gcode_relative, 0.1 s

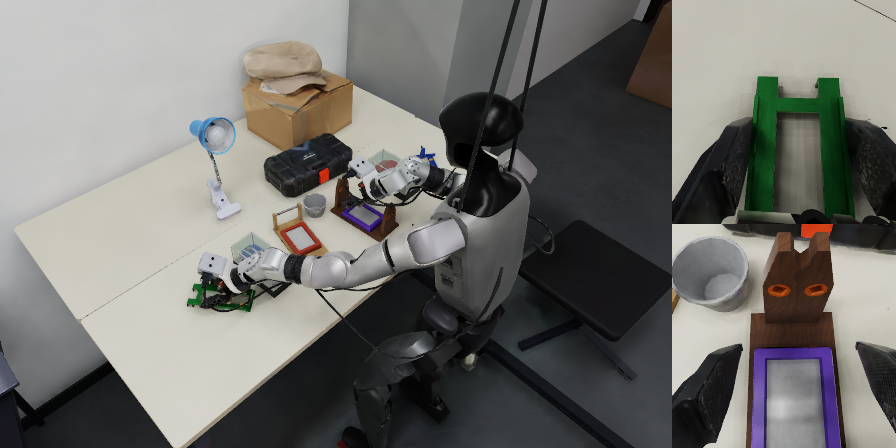R 362 -32 59, 70 3 -71, 5 -100 1, 78. L 401 427 16, 61 50 -61, 64 -77 1, 59. Camera -321 718 961, 50 -50 -71, -70 -71 0

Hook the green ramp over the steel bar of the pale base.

T1 G91 G1 X0.0 Y0.0 Z0.0 A0.0 B0.0 C0.0 S77.7
T2 G91 G1 X0.4 Y-0.4 Z2.9 A-0.2 B-0.1 C0.1 S17.1
